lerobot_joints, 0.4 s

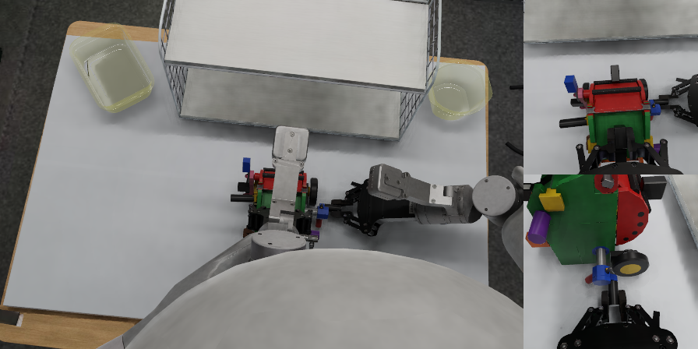R joints 34 24 -71 -37 24 -31 51, 386 -65 20, 2 84 -54, 100 1 6, 12. L joints 0 11 49 -108 -64 38 76, 340 33 131, 52 1 -85, 2 -100 0, 14. Camera 96 34 1021, 32 4 -95, 11 -99 0
{"right_j1.pos": 34.1, "right_j2.pos": 24.5, "right_j3.pos": -70.7, "right_j4.pos": -36.9, "right_j5.pos": 24.2, "right_j6.pos": -30.8, "right_j7.pos": 50.8, "right_grip.pos": 17, "left_j1.pos": -0.2, "left_j2.pos": 10.7, "left_j3.pos": 49.1, "left_j4.pos": -107.8, "left_j5.pos": -64.3, "left_j6.pos": 38.5, "left_j7.pos": 76.1, "left_grip.pos": 20}

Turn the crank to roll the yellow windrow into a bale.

{"right_j1.pos": 32.9, "right_j2.pos": 25.2, "right_j3.pos": -71.2, "right_j4.pos": -38.1, "right_j5.pos": 23.4, "right_j6.pos": -30.8, "right_j7.pos": 49.7, "right_grip.pos": 0, "left_j1.pos": -0.2, "left_j2.pos": 10.7, "left_j3.pos": 49.1, "left_j4.pos": -107.8, "left_j5.pos": -64.3, "left_j6.pos": 38.5, "left_j7.pos": 76.1, "left_grip.pos": 0}
